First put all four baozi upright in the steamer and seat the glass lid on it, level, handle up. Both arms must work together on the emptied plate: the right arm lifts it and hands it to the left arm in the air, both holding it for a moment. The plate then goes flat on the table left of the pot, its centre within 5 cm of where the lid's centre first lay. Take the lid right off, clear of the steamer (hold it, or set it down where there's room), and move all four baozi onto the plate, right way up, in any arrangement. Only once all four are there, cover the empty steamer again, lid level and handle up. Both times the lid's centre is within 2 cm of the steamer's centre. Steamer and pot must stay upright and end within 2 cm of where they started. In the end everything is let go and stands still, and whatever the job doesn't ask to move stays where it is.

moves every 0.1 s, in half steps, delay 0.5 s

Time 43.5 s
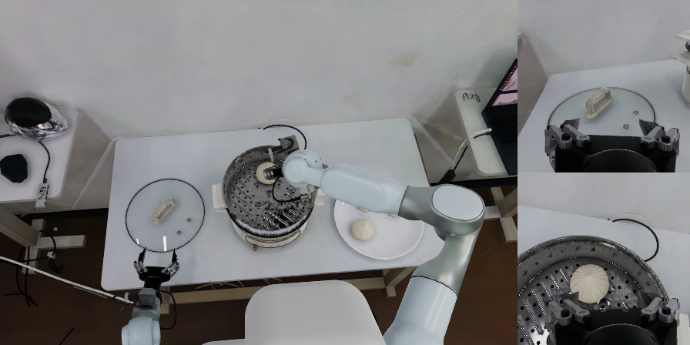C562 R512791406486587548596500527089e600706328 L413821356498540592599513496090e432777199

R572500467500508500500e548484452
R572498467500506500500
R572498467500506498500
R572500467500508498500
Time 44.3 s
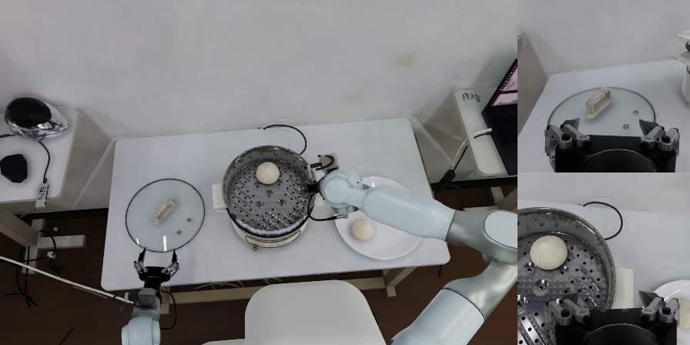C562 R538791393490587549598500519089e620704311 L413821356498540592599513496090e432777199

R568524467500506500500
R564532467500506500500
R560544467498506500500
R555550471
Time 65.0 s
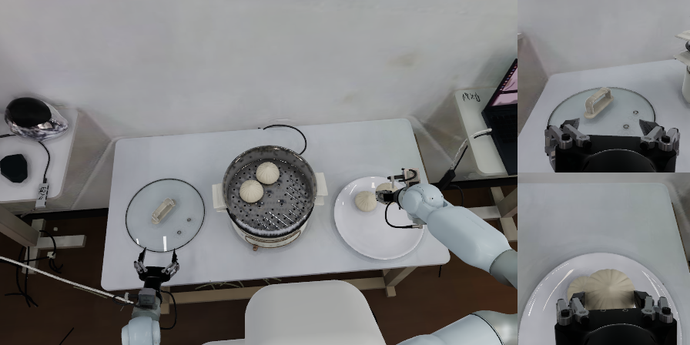C562 R598817396498587550600500505068e635711287 L413821356498540592599513496090e432777199

R440448505e489478526
R440448505e487476527
R440450507
R438454507
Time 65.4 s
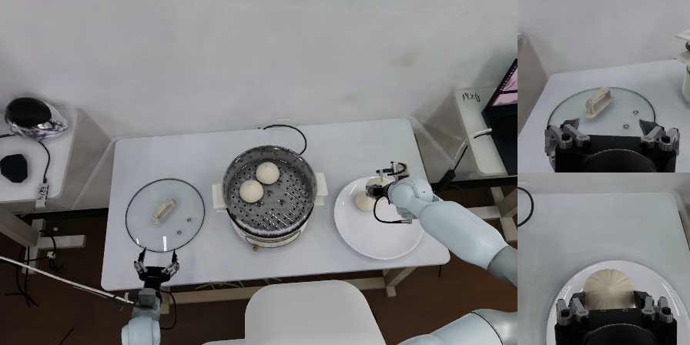C562 R588808396498587550600500505068e635709289 L413821356498540592599513496090e432777199

R432460507
R430464505
R426470505500500500490
R426476505
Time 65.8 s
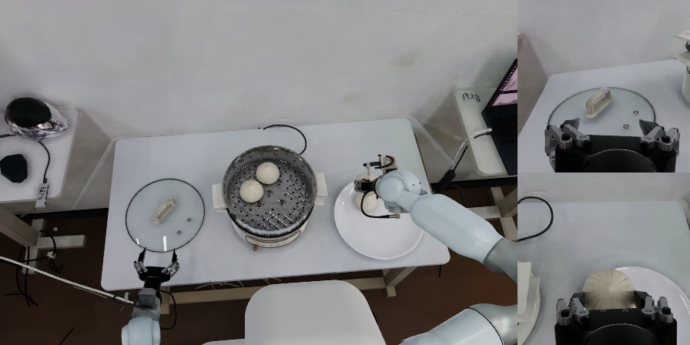C562 R578798397498587550600500505068e633706293 L413821356498540592599513496090e432777199

R422482504
R422486502502500500490
R422492502
R420498500
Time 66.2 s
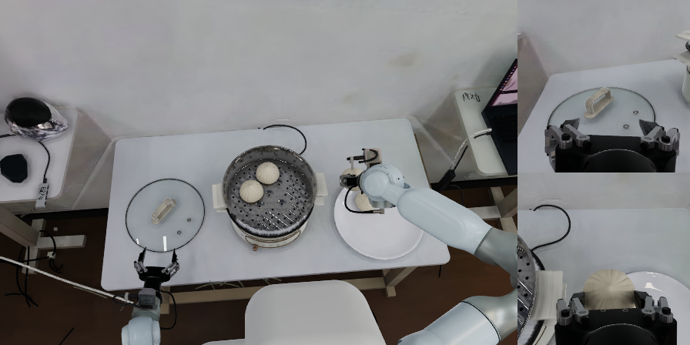C562 R566791397498587550600500504068e629704299 L413821356498540592599513496090e432777199

R422500500498500500490
R424500502
R422500504500500500490
R424500500
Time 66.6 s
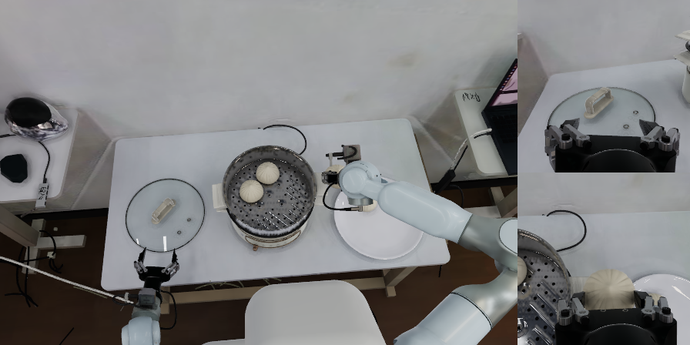C562 R552788398499586550600500502068e623703308 L413821356498540592599513496090e432777199

R422500500500500500490
R422500502e444520541
R424514500500502500490e444526539
R428526499
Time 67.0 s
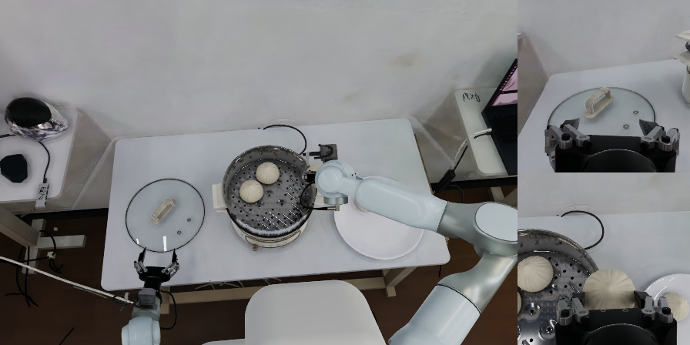C562 R539788399499587550600500502068e615702317 L413821356498540592599513496090e432777199

R452548498
R474560499
R492546496
R496540496
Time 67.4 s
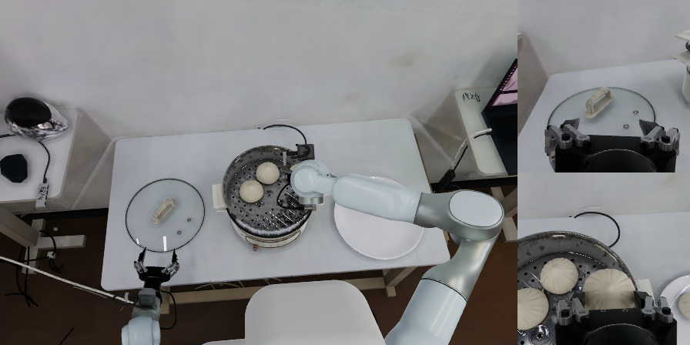C562 R524788400500586550600500500068e604704326 L413821356498540592599513496090e432777199

R496538500
R500544496
R498530498
R498524500
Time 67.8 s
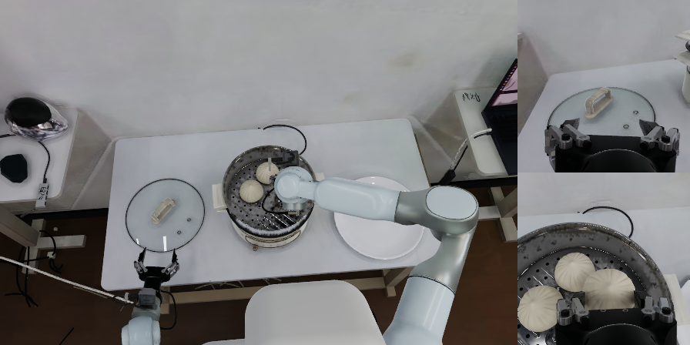C562 R516797399501587550600500499068e597709330 L413821356498540592599513496090e432777199

R498520500
R498520498
R498518498e498520498
R498516500e498520498
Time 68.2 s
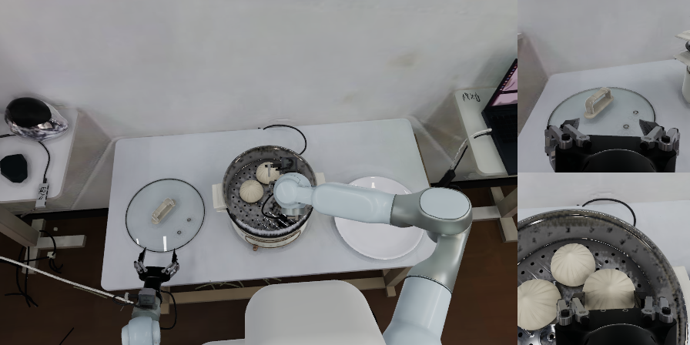C562 R516804399501587550600500499068e595712331 L413821356498540592599513496090e432777199

R500518498
R500516500
R498510500
R498504500500500500523
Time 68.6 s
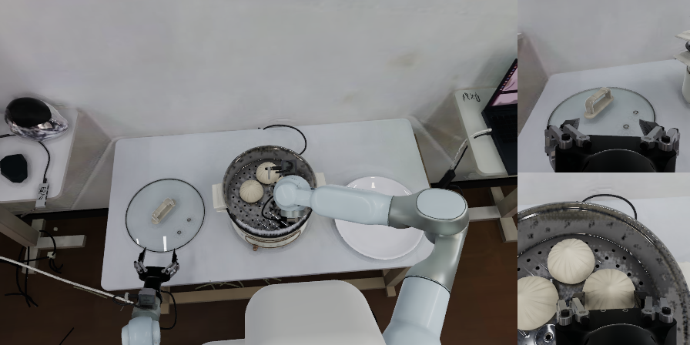C562 R515808399501587550600500499068e595714331 L413821356498540592599513496090e432777199

R498502500500500500523
R498502498500500500517
R500502498500500500505
hold
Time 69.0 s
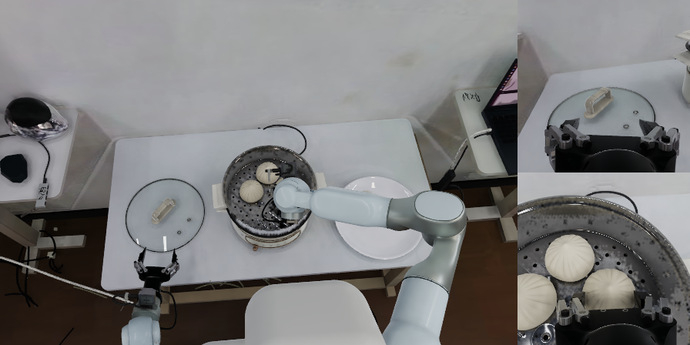C562 R515810399501587550600500499068e595717331 L413821356498540592599513496090e432777199

hold
hold
hold
hold
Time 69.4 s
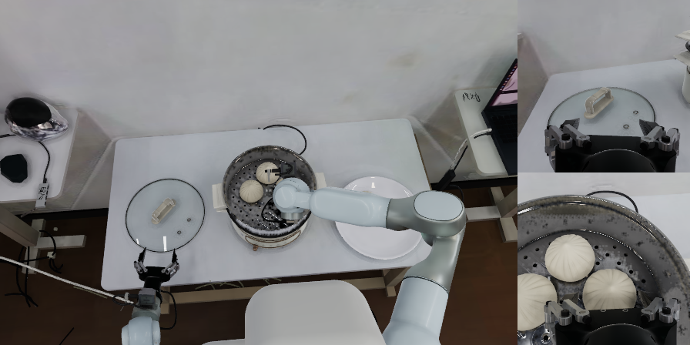C562 R515811399501587550600500499089e594717331 L413821356498540592599513496090e431777199

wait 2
R500470500 L493500520494512500494
R500440500 L488500541490526498494
R498448506 L478492535496516502495
R500448508 L479498529494514502490e438498535
R502438500 L493506532490522498491e424494549
R500420506 L480496543492522500494
R526444505 L480500549488526499491
R552468502502498500500 L481502555486534499492
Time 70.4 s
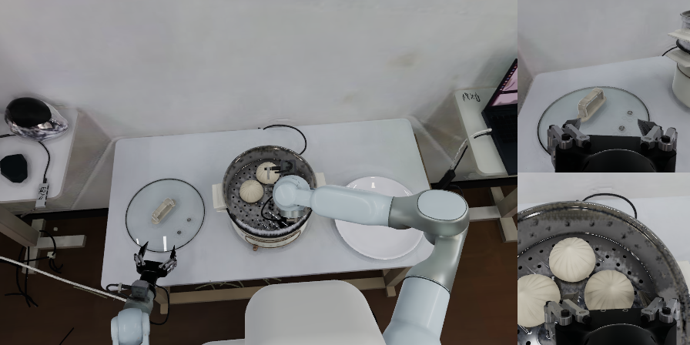C562 R515806398501587549600499499089e595715331 L413821360508543590598511486086e424778203

R574486499500496500500 L473498565486534499487
R578492500 L473504565484532499490
R582498500500498500500 L475514567486526499489
R580498498e563512447 L477520571488522499494
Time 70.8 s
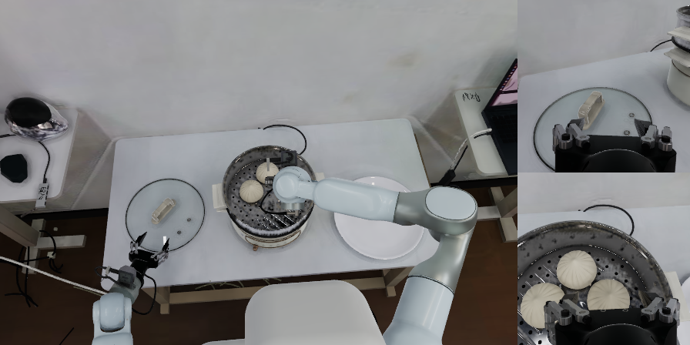C562 R516793399501587550600500500089e598709329 L410821367523549584595508470076e408776215

R584498498500498500500e563512445 L487530563490512502500
R580500496500498502500 L487530561494504504500
R582500496500498502500 L498518534
R582500496500498500500 L500506510
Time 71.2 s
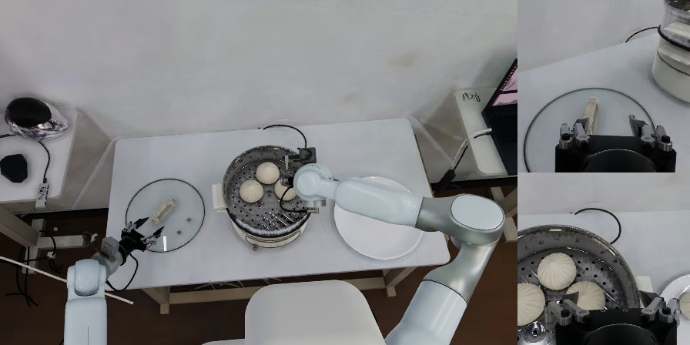C562 R528791398499587550600500503089e608707323 L407821379543557570585503447061e391772236

R582504498500498500500
R580510498
R578520498500500500500
R576528498
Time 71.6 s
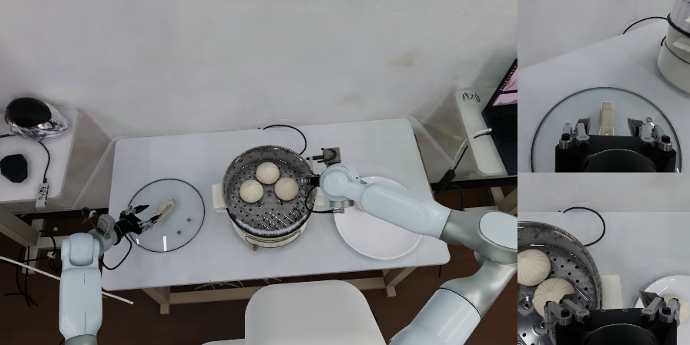C562 R543791398497587550600500507089e619709313 L404826391547561563580501440057e388770254

R570542495498500500500
R566548495
R558558493
R552562494
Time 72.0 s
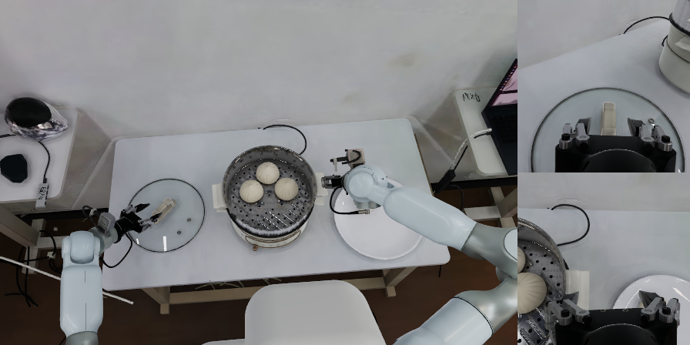C562 R557792397495586550600500510089e627709303 L404826392547561563580500440057e388770256

R544566494e504500494
R542566494e500500498
R542566496
R540564498
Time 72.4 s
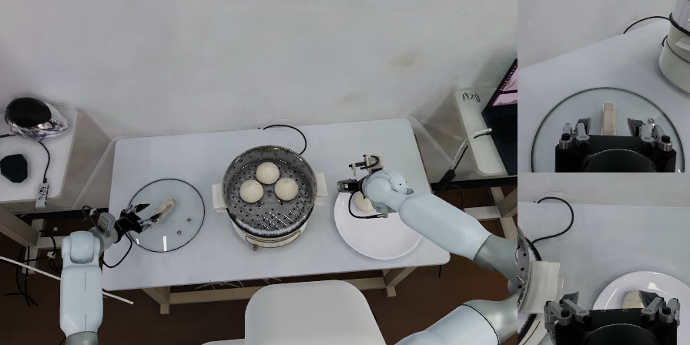C562 R569800397494586550599500511089e631710296 L404826391547561563580500440057e388770256

R526542495
R520536497
R518534501
R522540497
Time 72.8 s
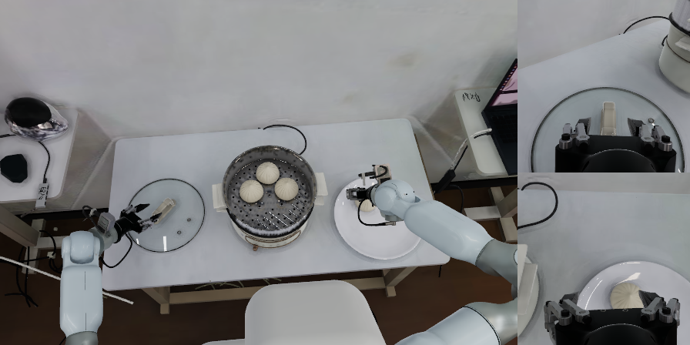C562 R577813396494586550599500511089e632711294 L404826391547561563580500440057e388770256

R514528497
R510522498
R510520500
R510518500
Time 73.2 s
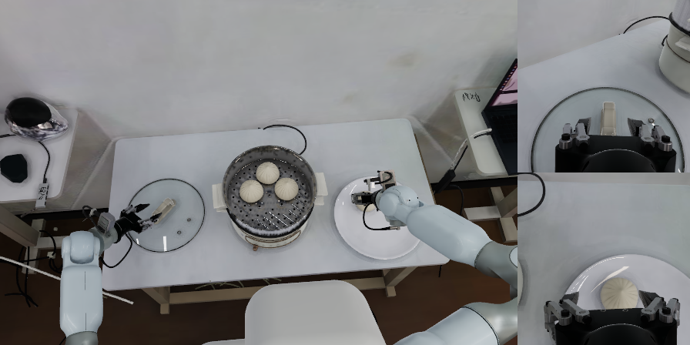C562 R583821396495586550599500510089e632713294 L404826391547561563580500440057e388770256

R508516500
R508514500
R508514500
R508514500
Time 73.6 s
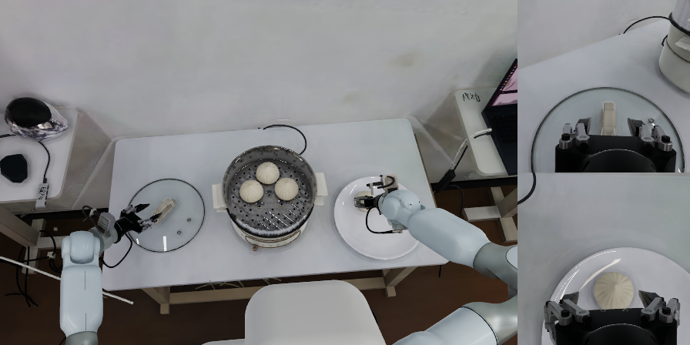C562 R586827396495587550599500510089e632715295 L404826391547561563580500440057e388770256

R504510500
R502504500
hold
hold
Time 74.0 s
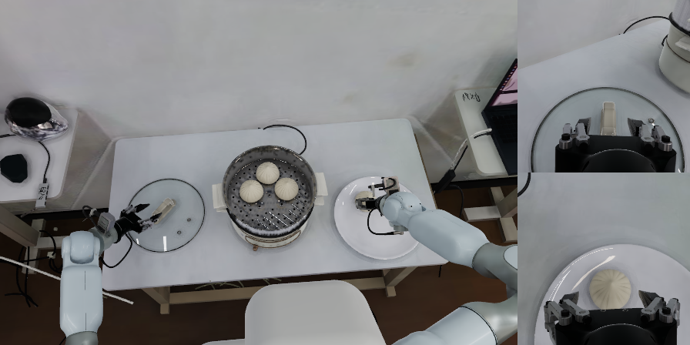C562 R587830396495587550599500510089e631715295 L404826391547561563580500440057e388770256

hold
R500518508
R497536516
R495550518500498498500
